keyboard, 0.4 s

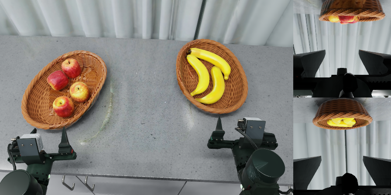R 247 571 291, 3 21 98, -100 -4 4, 83. L -268 586 266, -4 11 99, -100 3 -4, 80. Camera 737, 0 84 55, 100 0 0

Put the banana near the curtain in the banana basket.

R> d1 r7 s24 i7 e1 l2 L> z2
